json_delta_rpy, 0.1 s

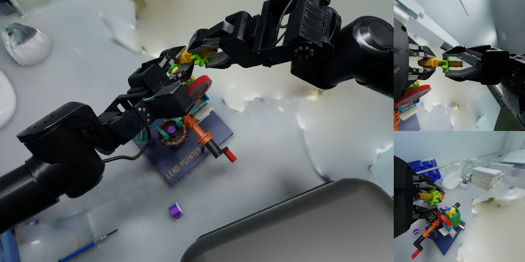R 437 -75 347, 37 62 -69, -45 -52 -72, 47. L 459 -41 310, 54 -78 -32, -73 -24 -64, 27. Camera 164 42 907, 23 -9 -97, -36 -93 0

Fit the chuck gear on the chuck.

{"right": {"position": {"x": 0.6, "y": 1.1, "z": -1.1}, "grip": 0.21}, "left": {"grip": 0.02}}
